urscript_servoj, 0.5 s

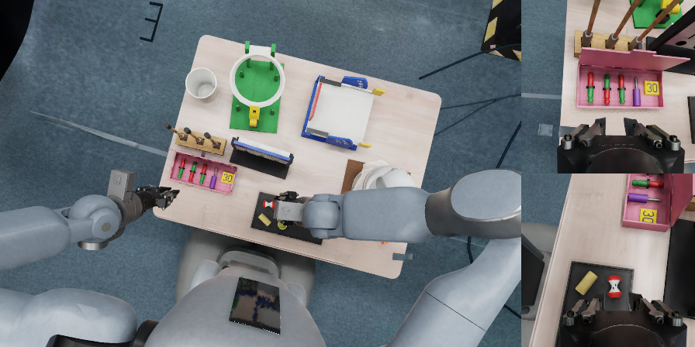R joints -148 -72 61 114 69 -16 9, 241 -17 65, -4 33 -94, 99 15 1, 33. L joints 68 8 22 -132 -106 6 -22, 209 271 127, 26 -25 -93, 0 -97 26, 26. Camera 273 36 1138, 4 1 -100, 26 -97 0
servoj([-2.5788, -1.2636, 1.0570, 1.9823, 1.2114, -0.2770, 0.1564]) # right
rq_move(174) # right
servoj([1.1823, 0.1468, 0.3861, -2.3120, -1.8508, 0.1012, -0.3866]) # left
rq_move(191) # left

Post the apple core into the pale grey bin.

servoj([-2.5979, -1.2507, 1.0707, 1.9709, 1.1979, -0.2887, 0.1512]) # right
rq_move(172) # right
